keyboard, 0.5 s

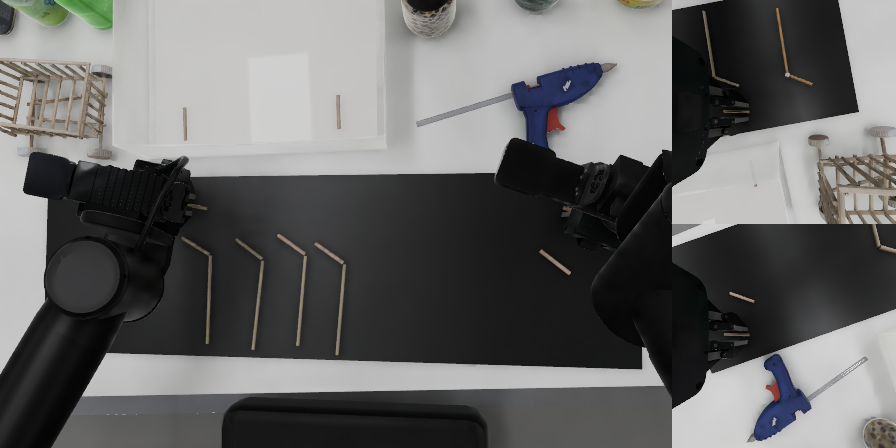R 157 839 58, -10 99 4, 36 -1 93, 16. L -338 842 73, -10 99 2, 20 0 98, 17. Camera 862, -16 99 5, 99 16 0

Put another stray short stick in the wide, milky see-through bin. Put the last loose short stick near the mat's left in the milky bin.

R> d1 f3 x16 L> w1 x17
